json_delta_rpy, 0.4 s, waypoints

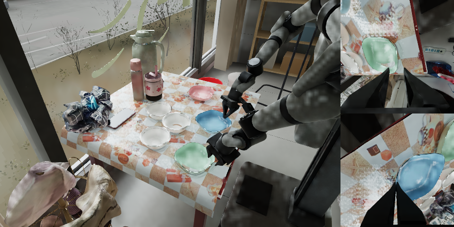R 309 -15 73, 17 29 -94, 45 82 34, 1. L 260 275 81, 32 -11 -94, -88 33 -34, 34. Camera 130 821 673, 40 -71 -58, -87 -49 0

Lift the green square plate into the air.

{"right": {"position": {"x": 40.5, "y": -65.1, "z": 11.9}, "rotation": {"roll": 0.1, "pitch": 0.3, "yaw": -16.8}, "grip": 0.00}, "left": {"position": {"x": 11.5, "y": 4.1, "z": -43.2}, "rotation": {"roll": -0.3, "pitch": 0.0, "yaw": 0.4}, "grip": 0.38}}
